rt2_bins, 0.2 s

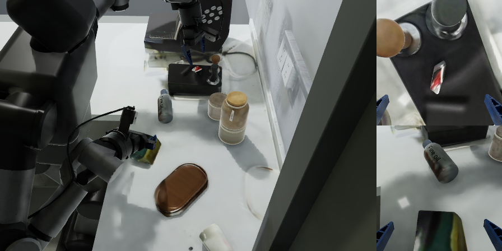R 197 37 116, 23 83 -51, 96 -28 -1, 100. L 389 473 137, 19 -11 -98, -48 -88 0, 101. Camera 373 -691 912, -1 70 -72, 100 2 0

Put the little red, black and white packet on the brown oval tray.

0 128 128 128 128 128 128 1 129 127 119 128 128 129 104
